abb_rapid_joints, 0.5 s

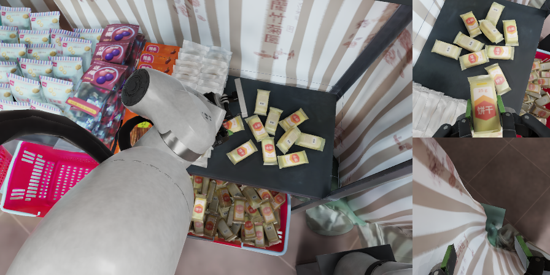R joints -8 -52 -25 -153 -8 128 -27, 346 -506 813, 46 1 -89, 4 -100 1, 88. L joints 83 -8 -113 -140 -66 145 109, 434 -6 578, 6 -51 -86, -99 -11 0, 37. Camera 154 87 1320, 33 -5 -94, -15 -99 0
T_ROB_R: MoveAbsJ [-8.4,-51.8,-25.2,-152.5,-7.8,127.9,-26.6], vmax, fine, tool0;
T_ROB_R: g_MoveTo 87.6;
T_ROB_L: MoveAbsJ [83.2,-8.3,-113.1,-140.0,-66.0,145.1,109.2], vmax, fine, tool0;
T_ROB_L: g_MoveTo 37.0;

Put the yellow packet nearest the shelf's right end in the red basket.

T_ROB_L: MoveAbsJ [100.0,15.8,-113.8,-152.2,-29.0,149.7,101.1], vmax, fine, tool0;
T_ROB_L: g_MoveTo 0.3;
